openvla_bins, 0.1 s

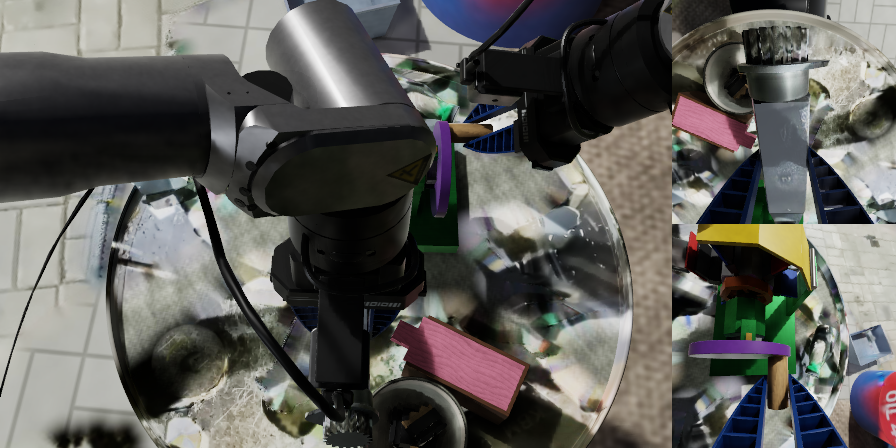R 147 -94 776, -53 18 83, 1 -98 22, 20. L 9 90 672, 0 59 81, -100 -1 0, 41. Camera 797, 0 -41 -91

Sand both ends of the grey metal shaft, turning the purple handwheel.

128 129 124 128 128 128 34 128 128 128 128 128 128 0
